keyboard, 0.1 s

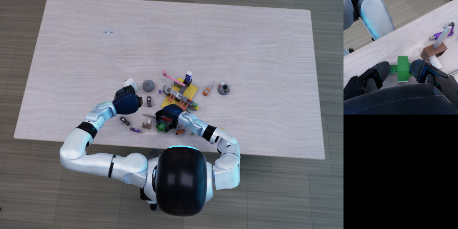R -42 953 168, -43 69 -58, -80 1 60, 30, tips -18 71 128, -16 108 126, -51 51 53. L -177 808 270, -15 68 72, 98 20 1, 27, tips 3 65 126, 3 99 132, 43 43 56. Camera 996, 0 97 23, 100 0 0

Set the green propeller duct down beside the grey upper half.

R> z7 L> z5
